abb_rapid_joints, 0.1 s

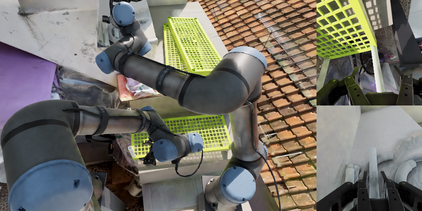R joints -37 -116 -73 -29 65 35, 694 203 507, 77 31 -56, 20 -95 -25, 29. L joints -146 -101 -124 -81 120 32, 167 57 164, 13 70 -70, -99 16 -2, 70. Camera -153 -29 1019, 57 2 -82, 3 -100 0
T_ROB_R: MoveAbsJ [-36.9,-116.3,-73.1,-28.6,65.1,35.2], vmax, fine, tool0;
T_ROB_R: g_MoveTo 29.1;
T_ROB_L: MoveAbsJ [-146.1,-100.7,-123.7,-81.5,119.6,31.7], vmax, fine, tool0;
T_ROB_L: g_MoveTo 69.7;

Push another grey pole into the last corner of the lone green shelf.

T_ROB_R: MoveAbsJ [-37.0,-116.5,-73.3,-28.3,65.1,35.2], vmax, fine, tool0;
T_ROB_R: g_MoveTo 28.8;
T_ROB_L: g_MoveTo 70.1;
